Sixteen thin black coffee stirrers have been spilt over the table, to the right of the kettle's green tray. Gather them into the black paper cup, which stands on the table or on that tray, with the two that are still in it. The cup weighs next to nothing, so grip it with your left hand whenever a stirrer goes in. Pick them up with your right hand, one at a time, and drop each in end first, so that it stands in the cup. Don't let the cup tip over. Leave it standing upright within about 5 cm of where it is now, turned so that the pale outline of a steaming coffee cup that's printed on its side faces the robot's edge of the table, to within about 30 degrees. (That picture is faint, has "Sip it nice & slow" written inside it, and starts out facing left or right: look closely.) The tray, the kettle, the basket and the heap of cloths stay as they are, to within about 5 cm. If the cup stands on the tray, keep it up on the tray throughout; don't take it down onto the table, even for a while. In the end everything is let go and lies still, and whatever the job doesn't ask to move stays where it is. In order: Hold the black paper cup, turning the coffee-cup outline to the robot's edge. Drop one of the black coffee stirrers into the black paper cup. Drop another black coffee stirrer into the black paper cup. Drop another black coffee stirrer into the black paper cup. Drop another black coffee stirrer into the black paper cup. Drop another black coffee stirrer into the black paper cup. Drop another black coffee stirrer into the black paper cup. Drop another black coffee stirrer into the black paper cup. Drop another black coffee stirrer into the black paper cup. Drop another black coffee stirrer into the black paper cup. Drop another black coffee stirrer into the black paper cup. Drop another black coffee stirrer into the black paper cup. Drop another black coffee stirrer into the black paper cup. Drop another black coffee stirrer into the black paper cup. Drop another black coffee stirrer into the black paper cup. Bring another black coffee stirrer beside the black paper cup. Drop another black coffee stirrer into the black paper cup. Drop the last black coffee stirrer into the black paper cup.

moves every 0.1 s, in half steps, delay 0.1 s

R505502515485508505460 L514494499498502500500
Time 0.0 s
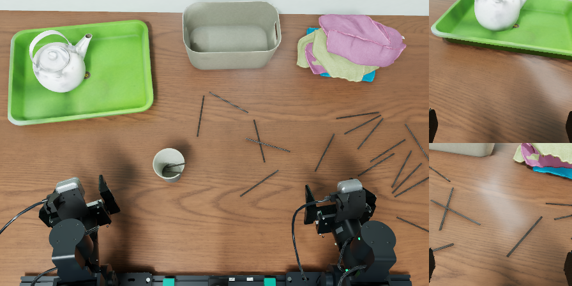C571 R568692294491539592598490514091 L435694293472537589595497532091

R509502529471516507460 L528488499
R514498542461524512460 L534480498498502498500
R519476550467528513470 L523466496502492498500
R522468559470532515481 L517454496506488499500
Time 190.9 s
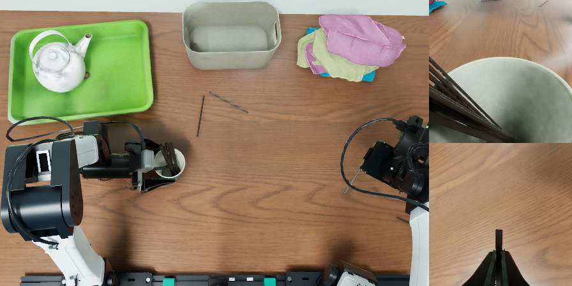C571 R587683308496584555590527465003 L482710307597521508509500400066

R418512497506490501498
R422514498504492500498
R424516496504494498498
R428518499504494498498
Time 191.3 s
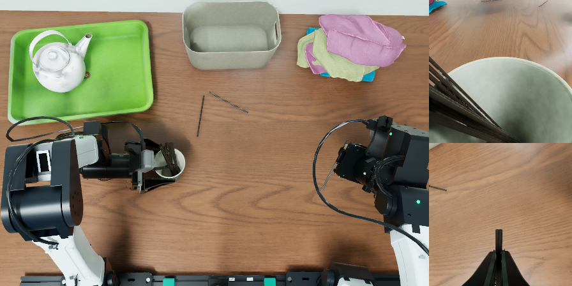C571 R571679309489578562593530479003 L482710307597521508509500400066

R430518499504496496498
R432518499503496494498
R432520501505496494498
R433518503507498495498
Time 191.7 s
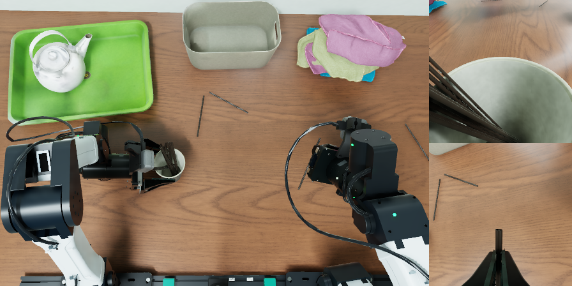C571 R556676309482572567595531492003 L482710307597521508509500400066

R434520501507498493498
R433520503507496491498
R433524505507496491498
R433528507505496488498
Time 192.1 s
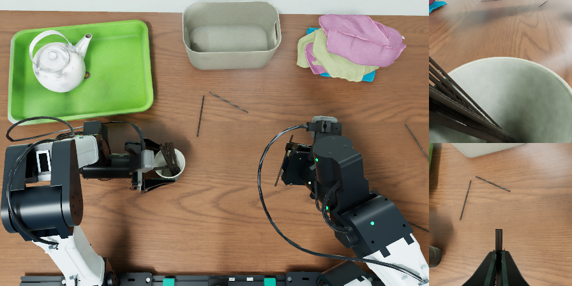C571 R542672309475565571595531505003 L482710307597521508509500400066

R431528507507496489498
R433524509509496489498
R431520509511494487498
R431520511513492487498
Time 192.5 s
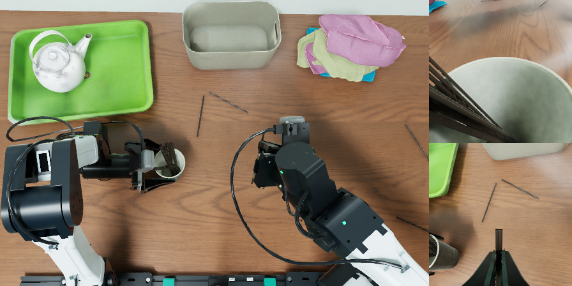C571 R527672309470560574595528516003 L482710307597521508509500400066

R429516511513492487498
R427512510515490488498
R420508512520486486498
R418502514522484486498
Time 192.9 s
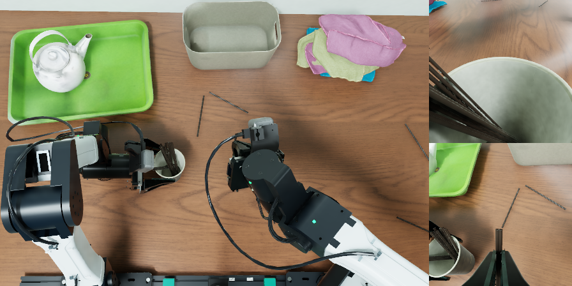C571 R514672310464555575593525526003 L482710307597521508509500400066

R420504512522482486498
R418508512522482484498
R417512509524480484498
R415514509526478483498
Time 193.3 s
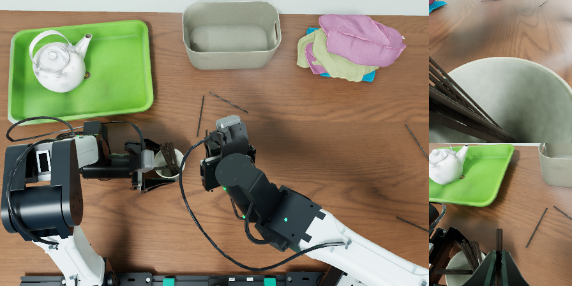C571 R500670311455546577589520540003 L482710307597521508509500400066

R415518507530474481498
R413520507532470479498
R413530505526472479498
R409540501520476480498
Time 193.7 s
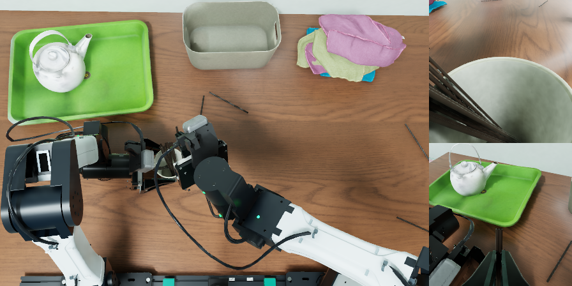C571 R486669312446534577584510554003 L482710307597521508509500400066

R432540497512484485498
R458538496505490488498
R482558496503496492498
R490576497501498494498
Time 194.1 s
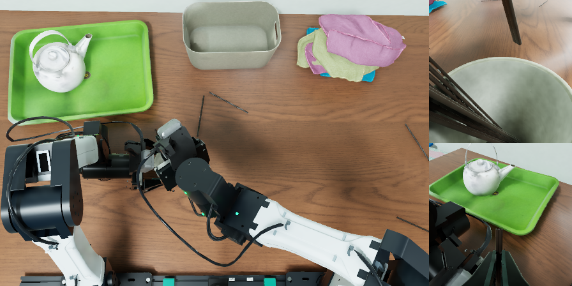C571 R477672312441531575579502561003 L482710307597521508509500400066

R503616490497498488498
R514646485494498483498
R518632484492498483498
R520610484492500483498
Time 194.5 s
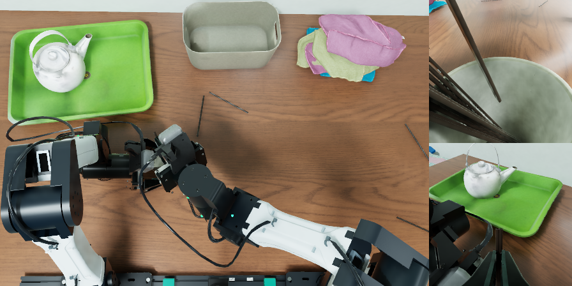C571 R477680313440527575579503562003 L482710307597521508509500400066

R515576488493500487522
R511560489495500489522
R509556491495500489515
R509556491495500487500
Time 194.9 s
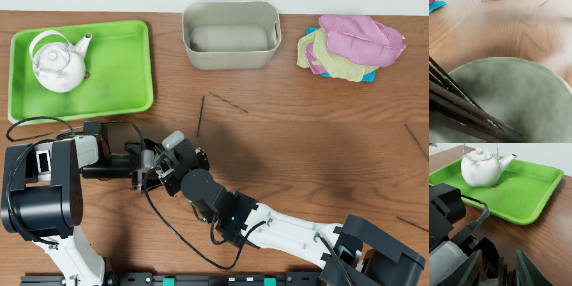C571 R478685312440528575579502562023 L482710307597521508509500400066

R509556491495500487500
R509556491495500487500
R535546490482502482500
R562522488472504479500
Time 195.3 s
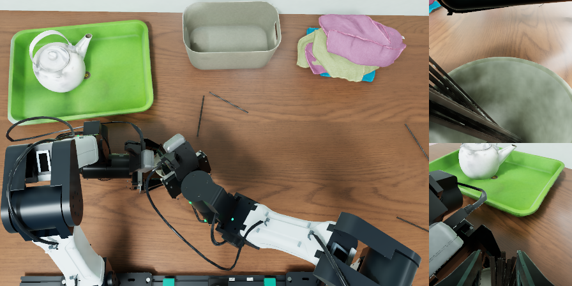C571 R479691311442534574579500562023 L482710307597521508509500400066

R581492494471506487500
R581454510480510502500
R583460515482510502500
R583478511480508500500
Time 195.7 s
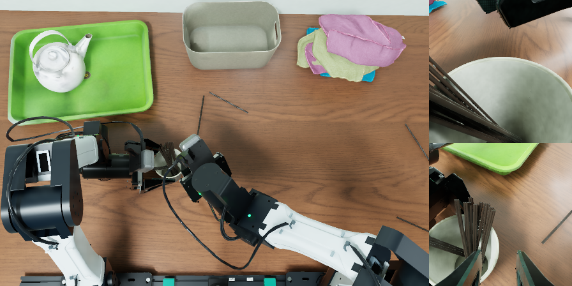C571 R492694310451554569580497560023 L482710307597521508509500400066

R584484509482506500500
R582484508484504500500
R581484510484502498500
R581484510486500499500
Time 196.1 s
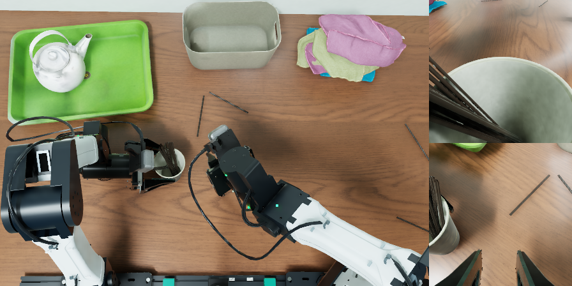C571 R507693312457564564583500555023 L482710307597521508509500400066

R579482510488498497500
R577480510490496499500
R575480512492496497500
R573476514492496499500
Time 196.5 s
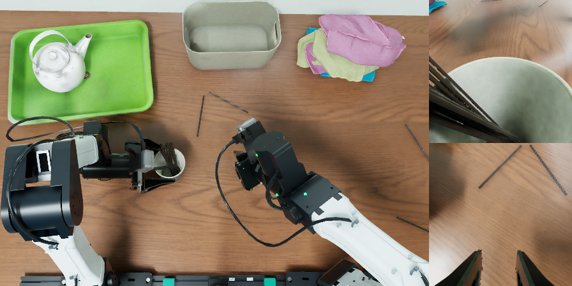C571 R523695313463573558585502552023 L482710307597521508509500400066

R573472516494496497500
R572464524496496500500
R568456527500494500500
R567456529502494500500
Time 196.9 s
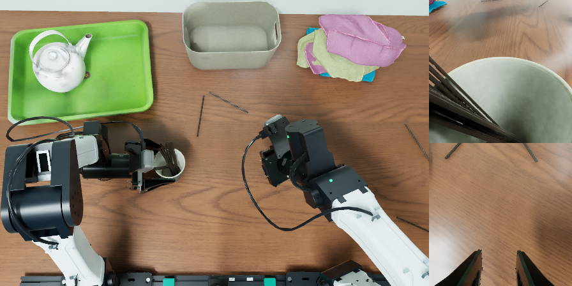C571 R537697314468580550587504550023 L482710307597521508509500400066

R570462527500492498500
R572466528498494498500
R574472528496494496500
R576476528496494496500
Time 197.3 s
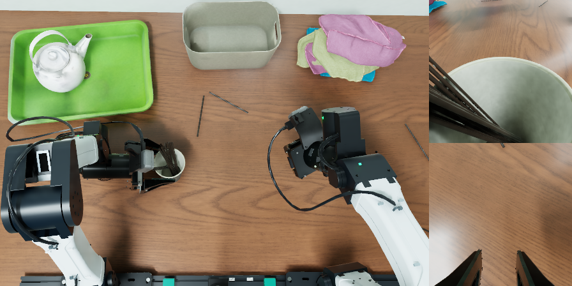C571 R551695316471584545588505548023 L482710307597521508509500400066

R577476530498492496500
R579476530498492496500
R579476528499494494500
R579478528499494494500
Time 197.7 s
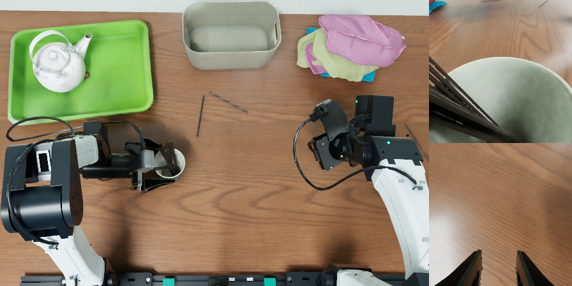C571 R565695319474588539588505547023 L482710307597521508509500400066

R581478529497494494500
R585480529497494492500
R585482529497496492500
R588482527497496492500
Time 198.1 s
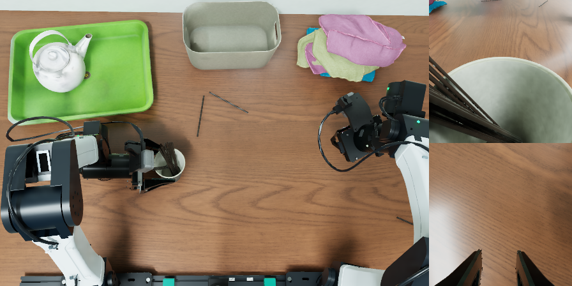C571 R578694321477592533588506546023 L482710307597521508509500400066

R592484528495498489500
R594486526493498489500
R596488524491498487500
R598490524492500485500
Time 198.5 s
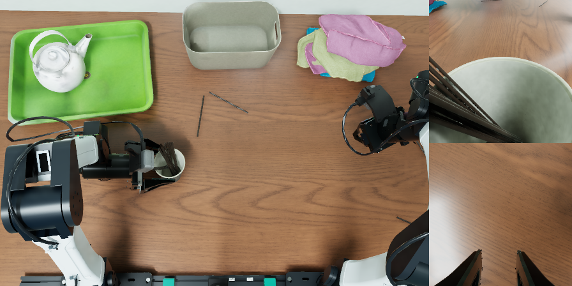C571 R592694325480594527589506546023 L482710307597521508509500400066

R600492523492500485500
R600492521490500485500
R603494519488502485500
R603494519488502485500
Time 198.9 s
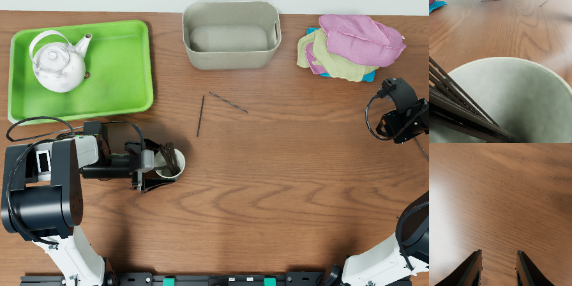C571 R606695328485597519589505545023 L482710307597521508509500400066

R603496517486502482500
R605498515484502482500
R605500513482502480500
R605504511486504482500
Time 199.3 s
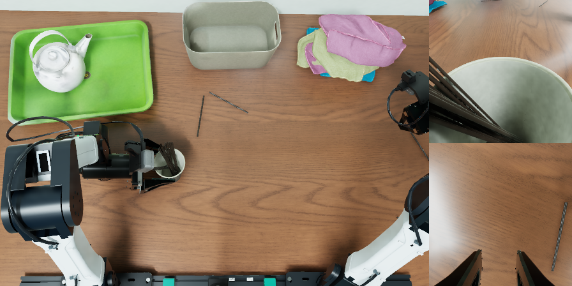C571 R620695331491599510590504543023 L482710307597521508509500400066

R604508509488504485500
R594508506489502487500
R576506502493502489500
R553516497497500492500
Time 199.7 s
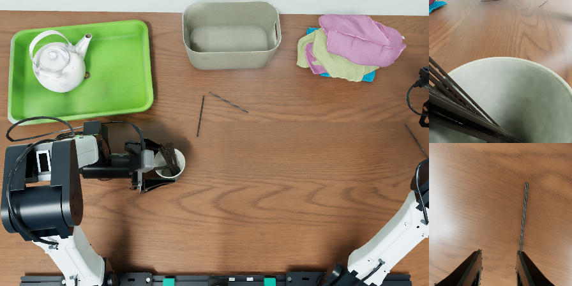C571 R634698333497600503591502542023 L482710307597521508509500400066

R535520492499500494500
R525524489
R520530484
R516520484
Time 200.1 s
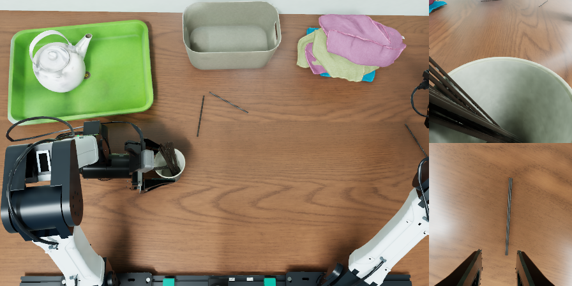C571 R638701334499600502591500542023 L482710307597521508509500400066

R514516485
R513516487
R513516487
R515516488
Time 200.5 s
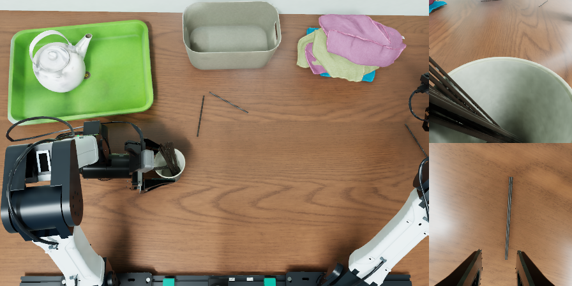C571 R639704333499600502590500543023 L482710307597521508509500400066

R515516488
R513512487
R511508487
R511504487
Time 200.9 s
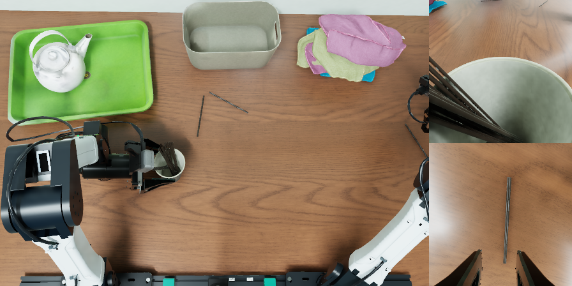C571 R639706333499600502590500543023 L482710307597521508509500400066

R511502489
R511502489
R511502489
R511500491
R507500495
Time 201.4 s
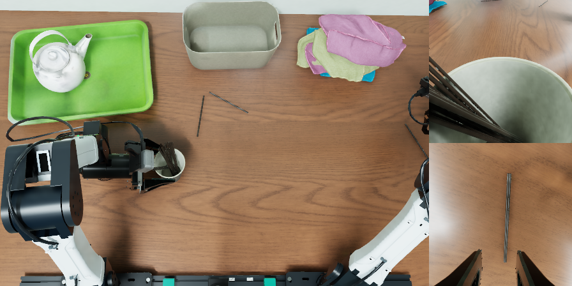C571 R640707332499600501591500542023 L482710307597521508509500400066

hold
hold
hold
R504528500
R510554501
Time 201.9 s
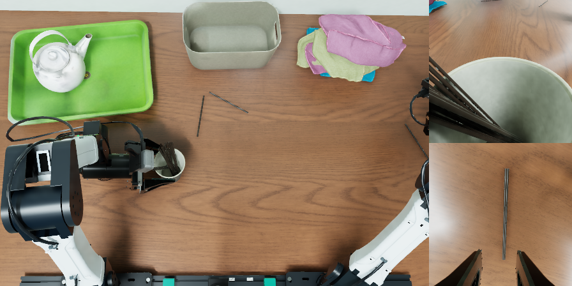C571 R641707332500600501591500542023 L482710307597521508509500400066

R506554497
R503556492
R501558494
R497552494
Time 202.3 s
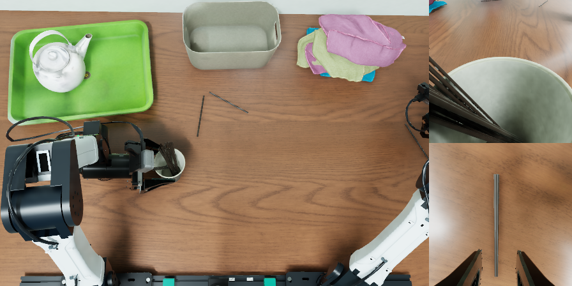C571 R642714332501600503591498542023 L482710307597521508509500400066

R497548494
R497542494
R496534496
R497532494
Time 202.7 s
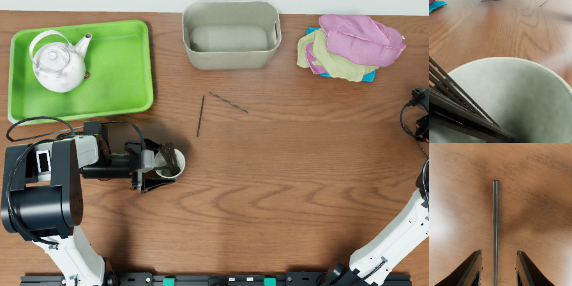C571 R642720332501600502591498542023 L482710307597521508509500400066

R496532496
R497532494
R495532491495500506500
R495530491493500505500
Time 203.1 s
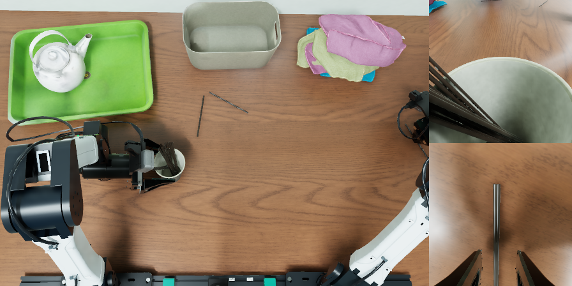C571 R642723332501600502591499542023 L482710307597521508509500400066

R495526493493500505500
R496522496496500504500
R498518498
R496518496
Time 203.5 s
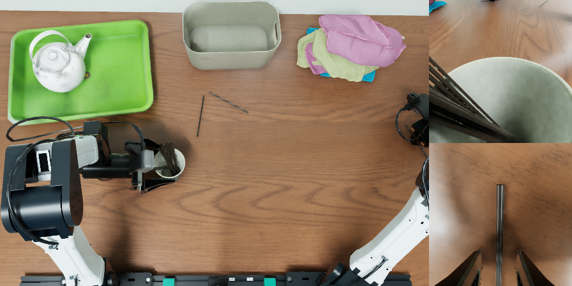C571 R642725331500600501591500542023 L482710307597521508509500400066

R496518496
R496518496
R496518496
R496518496496500504476
R496518496496500504476
R498516498498500502493
R500516498
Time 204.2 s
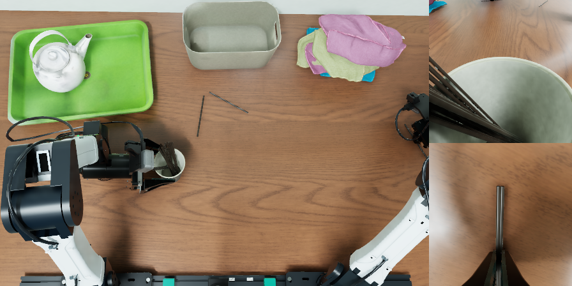C571 R641725331498600501591501542003 L482710307597521508509500400066

R498516498
R500516496
R500516496
R500516496
R500516496
R500516496
R500516496
R500516496
R500516496
R500516496
R500516496
R500516496
R500516496
R500516496
R500516496
R502488498
R504460502500502498498
R505420507515498506498
R509382513531496511498
R484374516539496512498
